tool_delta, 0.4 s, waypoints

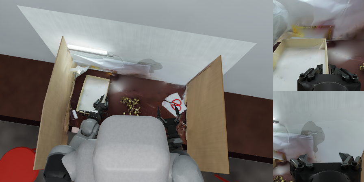R 181 1144 282, -12 24 96, 99 -1 13, 89. L -181 1355 400, 18 54 82, 98 0 -21, 20. Camera 1394, 1 95 31, 100 -2 0

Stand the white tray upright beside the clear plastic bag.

L514501480500501500521
